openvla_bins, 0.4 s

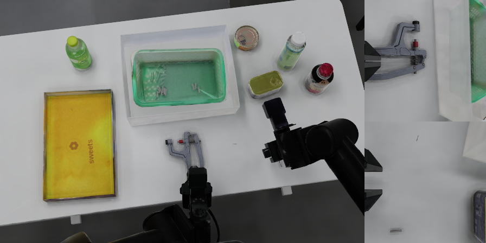R 260 83 1334, -8 12 99, 94 -32 11, 26. L 35 147 1354, -4 -56 83, 100 -4 2, 2. Camera 1368, 0 -27 -96

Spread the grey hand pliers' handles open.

141 140 132 122 132 128 62 126 129 130 128 127 128 4
